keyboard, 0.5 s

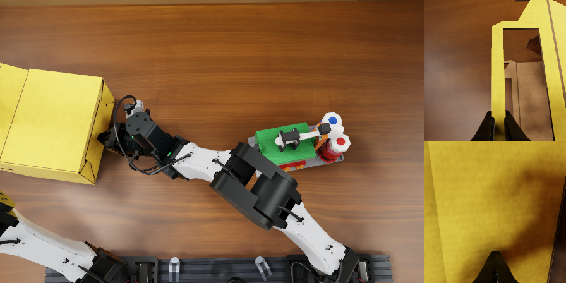R -279 853 289, -89 38 24, 38 92 -5, 0. L -569 770 344, 8 72 69, 99 1 -13, 9. Camera 917, 0 95 31, 100 0 0

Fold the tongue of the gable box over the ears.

R> a22 f2 w4 L> a4 s1 x9
